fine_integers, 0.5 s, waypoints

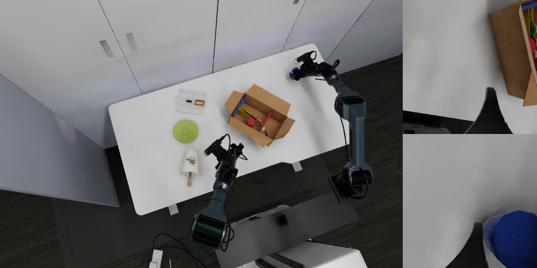R 595 -396 62, 50 13 -86, 25 -97 0, 65. L 272 116 245, 46 -32 -83, 31 -81 49, 49. Camera 48 321 1455, 26 -9 -96, -32 -95 0
59514,-39638,6152,-29402,-3762,-8199,6503,27243,11632,24500,25820,5958,5505,4937

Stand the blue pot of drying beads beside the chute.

59392,-38961,5940,-29388,-4028,-7999,871,27265,11623,24481,25808,5982,5495,4958
